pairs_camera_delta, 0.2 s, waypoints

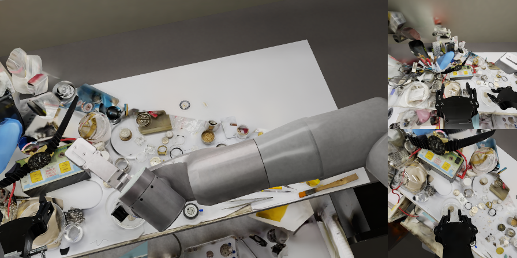R -138 145 807, -31 16 94, 59 -74 33, 26. L -303 143 688, -27 -47 84, 95 -28 15, 70. Camera 847, 0 -40 -92

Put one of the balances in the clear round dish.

R: position x=+26 y=-50 z=-5 rotation rx=-1.4 ry=+3.6 rz=+7.0 grip=-8 | L: rotation rx=+0.0 ry=-0.1 rz=+0.0
